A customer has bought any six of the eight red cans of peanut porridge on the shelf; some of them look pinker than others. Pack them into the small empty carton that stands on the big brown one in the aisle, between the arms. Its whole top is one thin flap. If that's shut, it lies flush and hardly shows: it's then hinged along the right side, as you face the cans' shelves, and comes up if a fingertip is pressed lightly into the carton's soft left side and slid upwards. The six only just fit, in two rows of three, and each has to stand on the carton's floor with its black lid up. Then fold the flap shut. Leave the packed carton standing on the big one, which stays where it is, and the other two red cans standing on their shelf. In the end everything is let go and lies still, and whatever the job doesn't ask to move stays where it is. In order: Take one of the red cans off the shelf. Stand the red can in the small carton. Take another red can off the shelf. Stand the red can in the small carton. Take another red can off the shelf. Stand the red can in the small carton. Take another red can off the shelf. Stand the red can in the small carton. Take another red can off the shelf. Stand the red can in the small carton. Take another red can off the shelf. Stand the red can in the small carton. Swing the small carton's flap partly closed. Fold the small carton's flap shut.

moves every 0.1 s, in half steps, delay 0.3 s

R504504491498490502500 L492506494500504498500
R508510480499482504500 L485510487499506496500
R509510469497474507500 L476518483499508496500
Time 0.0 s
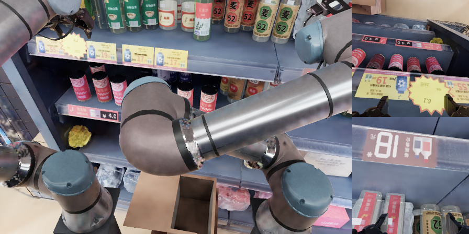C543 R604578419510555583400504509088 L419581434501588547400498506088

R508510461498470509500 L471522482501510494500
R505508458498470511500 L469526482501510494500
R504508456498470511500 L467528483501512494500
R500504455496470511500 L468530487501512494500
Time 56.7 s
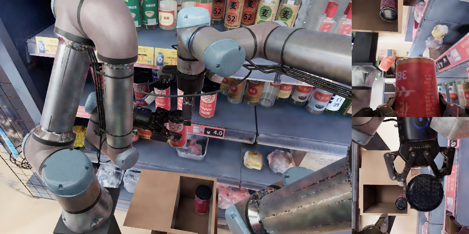C543 R510629389501600500517499599088 L505649394594534493507500600066

L524500486
L522500489
L520498489500504500490
L518498490
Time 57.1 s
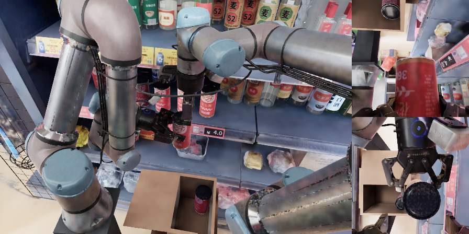C543 R510629389501600501517499599088 L509649392594534491509501600066

L517496492
L515496493502504500490
L513494493
L511494493
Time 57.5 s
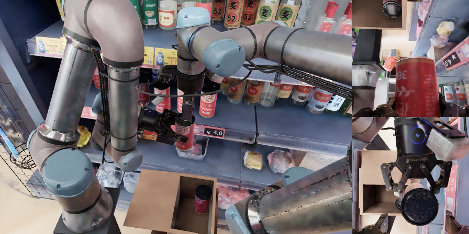C543 R510629389501600500517499599088 L511649391593534490511501599066

L509496496
L507494496
L506492499
L504492499
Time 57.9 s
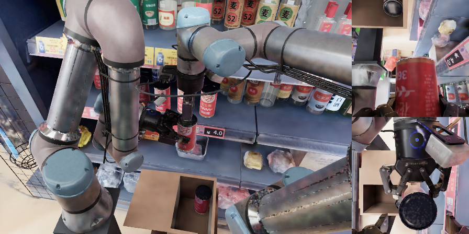C543 R510629389501600500517499599088 L513649390593534488512500599066

L504490499
L502490500
L502490500
L502490500
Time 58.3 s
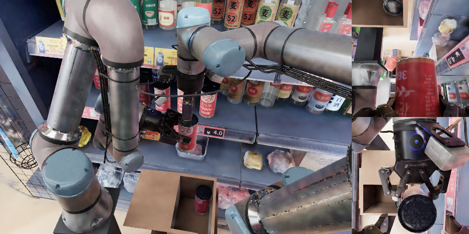C543 R510629389501600500517499599088 L514648389593534488513500599066

L502490500
L502490500
L502490498
L502490498
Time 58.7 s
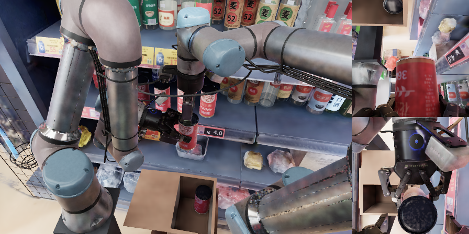C543 R510629389501600500517499599088 L514647389593534488513500599066

L502492498
L502494500
hold
hold
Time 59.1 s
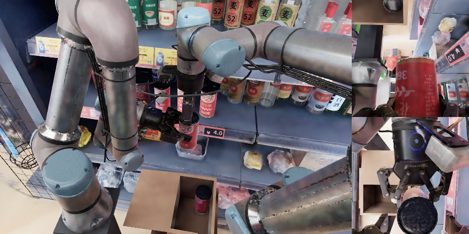C543 R510629389501600500517499599088 L514646389593534488513500599066

hold
hold
hold
hold
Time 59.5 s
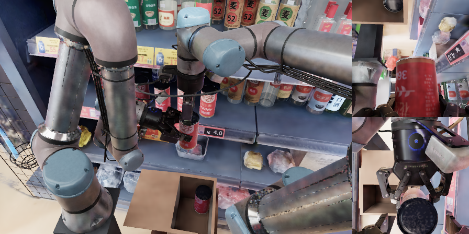C543 R510629389501600500517499599088 L514646389593534488513500599066

hold
R502510502
R503518503
R503526503
R505534503
R502530502
R502526502
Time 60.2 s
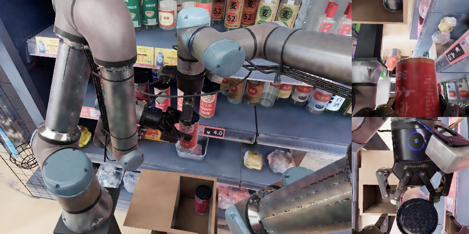C543 R510630389501600501517499599088 L514645389593534488513500599066

R502518500
R502512500
R500508500498500500460
R500504500498500500460
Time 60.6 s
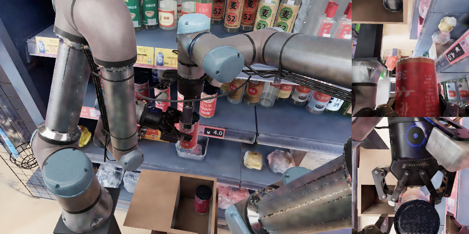C543 R510633390501600501517499599088 L514645389593534488513500599066

R500502500498500500460
hold
R500500500500500500460
R502500502500500500460
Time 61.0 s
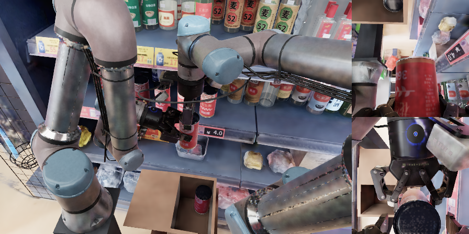C543 R510634390501600500517500599081 L514646389593534488513500599066

R502500502500500500460 L500500498500502500523
R502500502500500500460 L498500498500502500523
L488498501500502500523
L476496501500502500523
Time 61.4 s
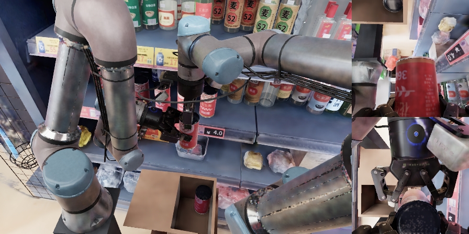C543 R510634390500600500516500599065 L514646389593534488512500599066

R512500499 L466494504500500500522
R524498497 L458494505500500500507
R533500493 L454494506
R541502489 L452494507
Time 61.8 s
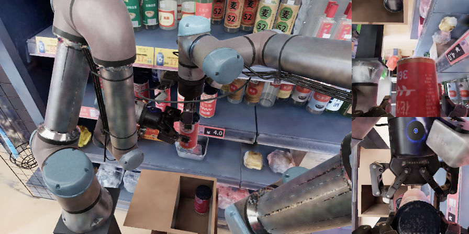C543 R510634390500600500516500599065 L513645389593534487514500599085

R537510483 L450494507
R534518478498502500490 L450494507
R525524474496502501490 L451494511
R520528471494500501490 L452496513498496500500
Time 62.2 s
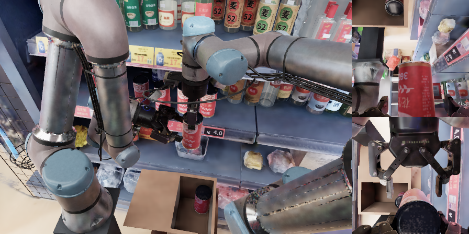C543 R513635389500600500516500599065 L509645390593534487514500599088

R513532468494500501490 L453496517
R511534467494500501490 L453498519498494500500
R509534467494500501490 L453498519500494500500
R509534467494500501490 L455498518500494502500
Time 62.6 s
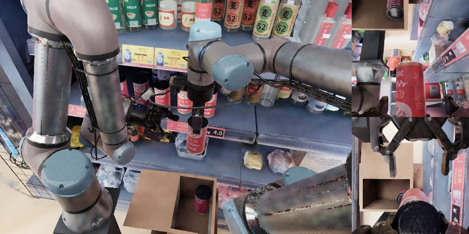C543 R517637386500600498517502599065 L502644391593534487513500599088

R507534468494500501490 L455500520500494502500
R507534468492500502490 L456500522500492502500
R505534468492500502490 L456502524500492500500
R505534468492500502490 L457502526500492500500
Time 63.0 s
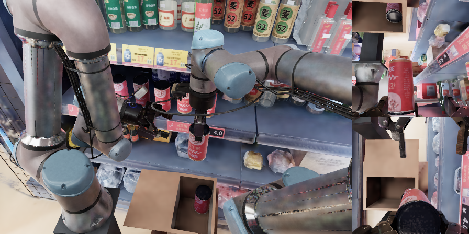C543 R518641383500600496517504598065 L497644393593534489511500599088

R505534466494500501490 L457502526500492500500
R505534466494500499490 L457502528500490500500
R505536466494500499490 L457502528500490500500
R503534469494500499490 L459502528500490500500
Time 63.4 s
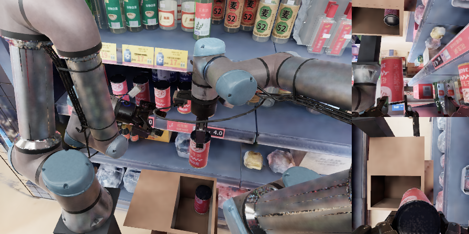C543 R519646378499600492517508598065 L492644396594534492508500600088

R503534469494500501490 L459502528500492500500
R503534469494500501490 L459502528500492500500
R503534467494500501490 L459502528500492500500
R503536467494500501490 L459502530500490500500
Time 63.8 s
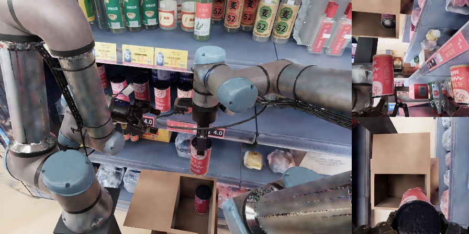C543 R520650374499599489517511598065 L487644399594534496504500600088

R503536467494500501490 L459502530500490502500
R503536467494500501490 L458502530500490502500
R503536467494500501490 L458502530500490502500
R503534469494500501490 L459502528500490500500
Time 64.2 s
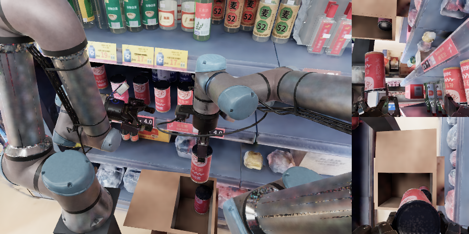C543 R521655370499599486517514598065 L482644402594534499501500600088

R503534469494500501490 L459502528500490500500
R503536469494500501490 L459502530500490500500
R503536469494500501490 L459504530500490500500
R503538469494500501490 L459504530500490500500
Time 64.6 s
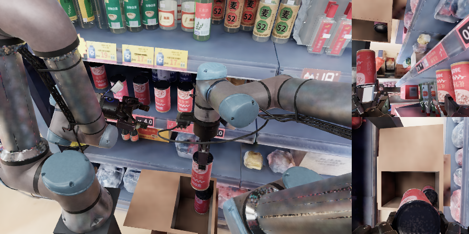C543 R521659366499599484517516597065 L477644406594534503497500600088

R503538469492500502490 L459504530500490500500
R503538469492500500490 L459502530500490500500
R503538469494500499490 L459502530500490500500
R501536469494500499490 L459502530500490500500
